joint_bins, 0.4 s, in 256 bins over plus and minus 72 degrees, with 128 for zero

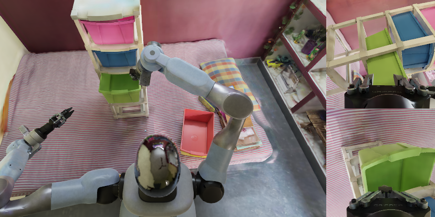R joints -102 -77 106 76 25 24 -65, 518 130 570, 37 37 -85, -3 92 39, 0. L joints 28 29 41 -93 -142 37 70, 397 474 454, 76 -65 0, -17 -20 97, 43. Camera -111 -1 1313, 52 -3 -86, -1 -100 2

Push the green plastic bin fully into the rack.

130 137 132 161 126 96 151 0 128 128 128 128 128 128 128 107
